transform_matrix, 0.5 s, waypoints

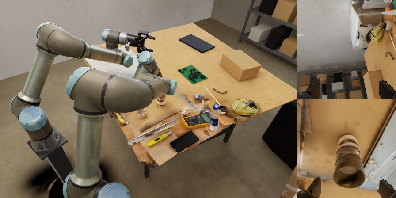R 661 8 164, 47 0 -88, -1 100 0, 88. L 759 148 355, 50 -85 -13, 0 14 -99, 87. Camera -129 -574 993, 54 47 -69, 65 -76 0
right matrix: -0.885 -0.007 0.466 0.661 -0.006 1.000 0.003 0.008 -0.466 0.000 -0.885 0.164; gripper: 0.088
left matrix: -0.863 0.000 0.504 0.759 -0.499 0.145 -0.854 0.148 -0.073 -0.989 -0.125 0.355; gripper: 0.087

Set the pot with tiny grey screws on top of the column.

right matrix: -0.886 -0.005 0.464 0.642 -0.005 1.000 0.002 0.008 -0.464 0.000 -0.886 0.191
left matrix: -0.864 -0.001 0.504 0.759 -0.499 0.145 -0.854 0.148 -0.073 -0.989 -0.126 0.355
